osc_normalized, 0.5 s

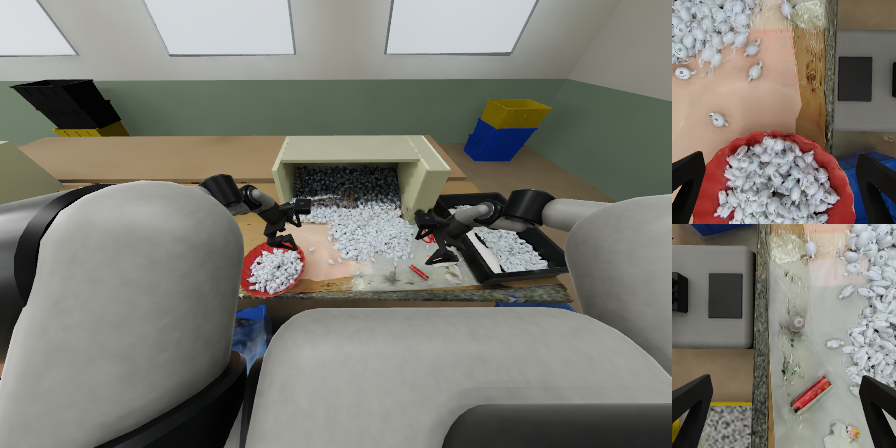R 394 -204 219, -1 45 -89, 100 1 0, 89. L 433 181 237, 1 -45 -89, -100 0 -1, 90. Base. Camera 60 59 678, 69 0 -72, 0 -100 0

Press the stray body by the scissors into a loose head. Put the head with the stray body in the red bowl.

[0.000, 0.000, 0.000, 0.000, 0.000, 0.000, -0.99, 0.000, 0.000, 0.000, 0.000, 0.000, 0.000, -0.99, 0.155, -0.025, 0.000]
